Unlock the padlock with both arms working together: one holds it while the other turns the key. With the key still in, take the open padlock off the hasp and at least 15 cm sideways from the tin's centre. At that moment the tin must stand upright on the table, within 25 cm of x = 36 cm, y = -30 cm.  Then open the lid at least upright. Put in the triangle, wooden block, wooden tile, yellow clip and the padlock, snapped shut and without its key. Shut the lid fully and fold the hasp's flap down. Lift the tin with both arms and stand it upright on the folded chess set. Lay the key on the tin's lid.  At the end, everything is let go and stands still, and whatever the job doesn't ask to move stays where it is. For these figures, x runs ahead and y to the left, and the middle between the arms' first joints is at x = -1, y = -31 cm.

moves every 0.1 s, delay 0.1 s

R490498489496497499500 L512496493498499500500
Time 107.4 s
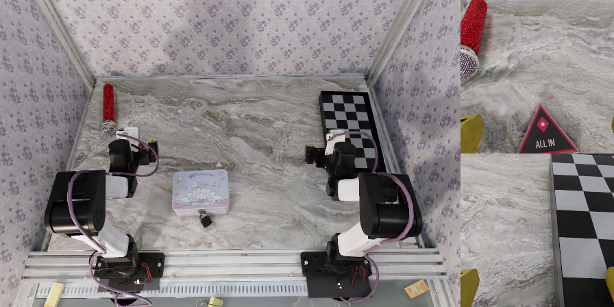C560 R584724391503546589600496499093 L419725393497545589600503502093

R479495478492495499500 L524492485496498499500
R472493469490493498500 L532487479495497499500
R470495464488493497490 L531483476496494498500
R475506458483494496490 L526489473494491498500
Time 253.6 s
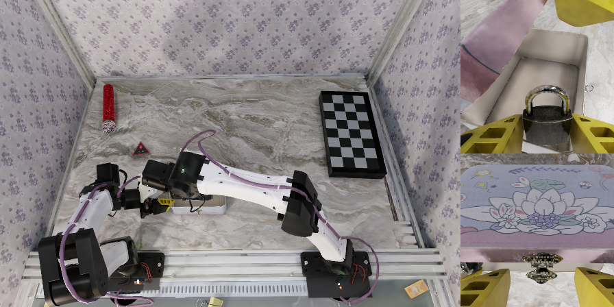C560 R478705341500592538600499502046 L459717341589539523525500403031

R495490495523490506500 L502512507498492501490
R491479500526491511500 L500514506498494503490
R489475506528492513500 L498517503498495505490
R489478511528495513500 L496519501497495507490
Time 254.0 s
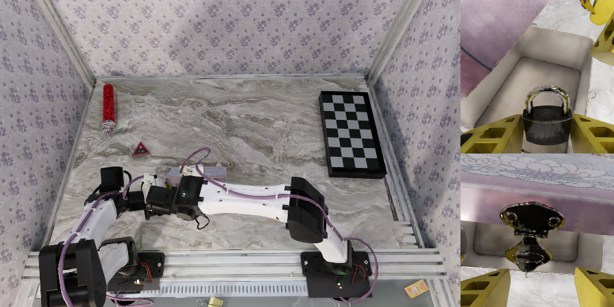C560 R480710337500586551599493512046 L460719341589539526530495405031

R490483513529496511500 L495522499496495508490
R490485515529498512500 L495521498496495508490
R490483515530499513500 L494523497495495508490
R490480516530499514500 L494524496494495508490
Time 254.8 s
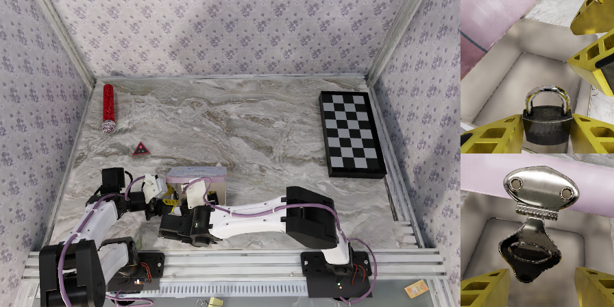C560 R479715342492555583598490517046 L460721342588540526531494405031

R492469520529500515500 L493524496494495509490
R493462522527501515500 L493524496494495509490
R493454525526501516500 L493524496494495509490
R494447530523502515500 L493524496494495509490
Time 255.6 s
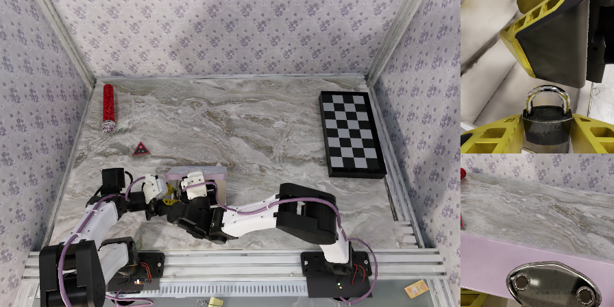C560 R477708356485523596598490517046 L460721342588540527531496405031

R498461538499501510500 L493523495492495508490
R496469537497500511500 L493523495492495508490
R497479534495499508500 L493522495493495508490
R500489526494498506500 L493522495493495508490
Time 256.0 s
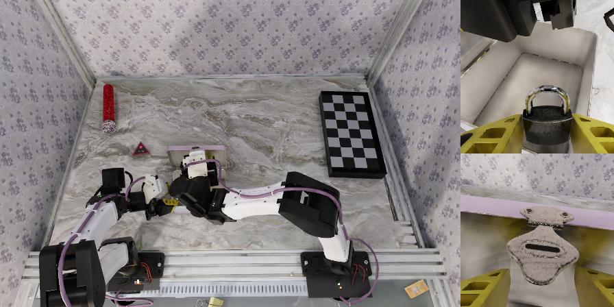C560 R477703368488524596599494514046 L460721342588540527531496405031

R502495519494497504500 L493522495493495508490
R505492510496498504500 L493523495492495508490
R508486504497498505500 L493523495492495508490
R511473502499499506500 L493523495492495508490
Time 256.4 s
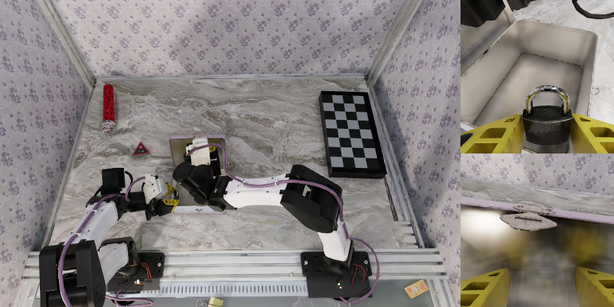C560 R479704375488531594599492515046 L460721342588540527531496405031

R514461503500499508500 L493522495493495508490
R514452506502500509500 L493522495493495508490
R511453508502500508500 L493522495493495508490
R508460507502500507500 L493523495492495508490
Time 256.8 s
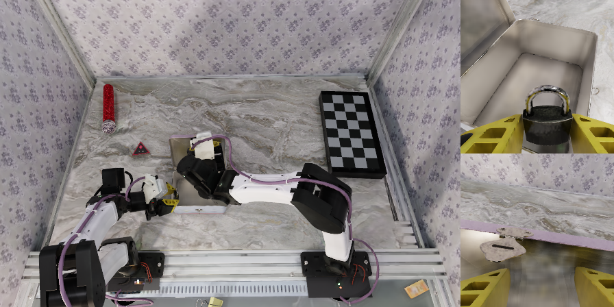C560 R483699377487533594599494515046 L460721342588540527531496405031

R504466505502499506500 L493523495492495508490
R502466505503499506500 L493523495492495508490
R501463505503499507500 L493522495493495508490
R501460506504499508500 L493522495493495508490
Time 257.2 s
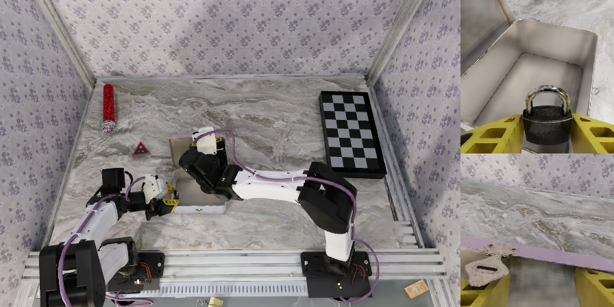C560 R484697378488535593598492516046 L460721342588540527531496405031

R501459506504500509500 L493522495493495508490
R502460505504500509500 L493523495492495508490
R501462504504500509500 L493523495492495508490
R501462504504500508500 L493523495492495508490
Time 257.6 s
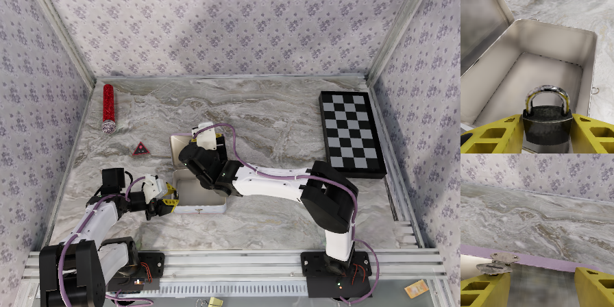C560 R484694380488535593598492516046 L460721342588540527531496405031

R501463503505500509500 L493522495493495508490
R501465503505500509500 L493522495493495508490
R502468501504500509500 L493522495493495508490
R502469501504500509500 L493523495492495508490
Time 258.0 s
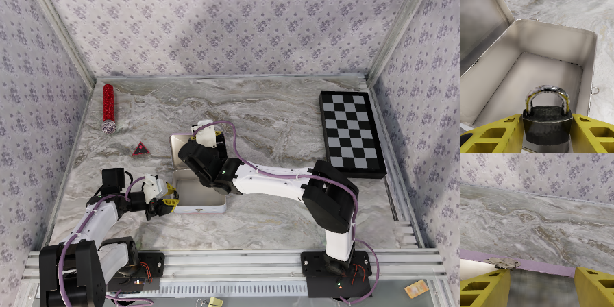C560 R484692381488535593598492516046 L460721342588540527531496405031

R501469501504500509500 L493523495492495508490
R501468501505500509500 L493523495492495508490
R501468501505500509500 L493522495493495508490
R501468501505500509500 L493522495493495508490
R501468501505500509500 L493522495492495508490
R501468501505500510500 L493523495492495508490
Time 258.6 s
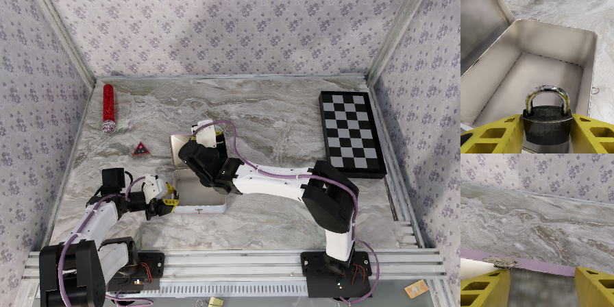C560 R484692381488535593598491516046 L460721342588540527531496405031

R501471501504500509500 L493523495492495508490
R500476502504500508500 L493522495493495508490
R499480502503500507500 L493522495493495508490
R499480502503500507500 L493522495493495508490
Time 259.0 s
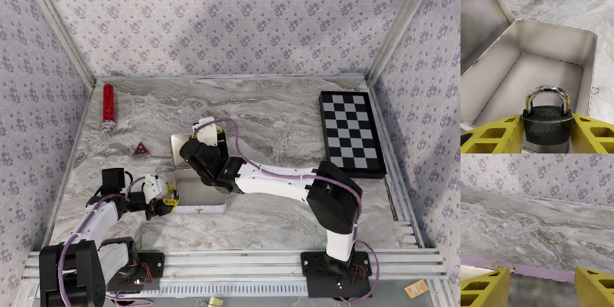C560 R485690381487534593598493516046 L460721342588540527531496405031

R499480501503500507500 L493523495492495508490
R499480501503500507500 L493523495492495508490
R499480501503500507500 L493523495492495508490
R499480501503500507500 L493522495493495508490
R499481501503500507500 L493522495493495508490
R499482501503500507500 L493522495493495508490
R499485502503500506500 L493523495492495508490
R498489502502500505500 L493523495492495508490
R498490502502500505500 L493523495492495508490
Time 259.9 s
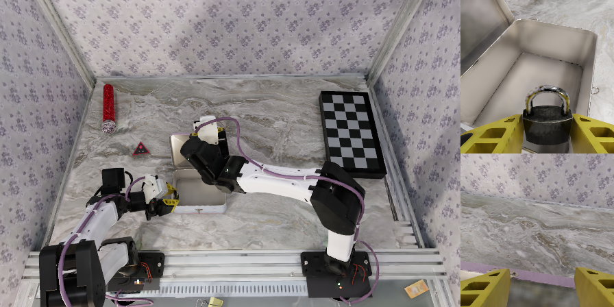C560 R485687381487533594599495516046 L460721342588540527531496405031

R497490501502500505500 L493522495493495508490
R497491501502500504500 L493522495493495508490
R497491501502500504500 L493522495493495508490
R498491501502500504500 L493523495492495508490
R498492501502500504500 L493523495492495508490
R498492501502500504500 L493523495492495508490
R511490509501501505500 L495515496494496506504
R523487516500503505500 L496508498496497505500
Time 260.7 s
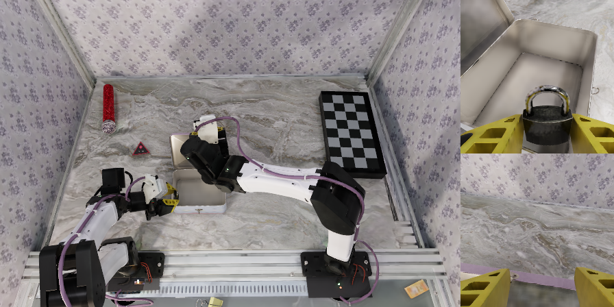C560 R485687381487533594599495516046 L460721342588540527531496405031

R535485522499504506500 L497501499497498503500
R529491516499503504500 L497502499497498503500
R529501512497502502500 L498495500497498503500
R529509512496502500500 L499489502498498503500
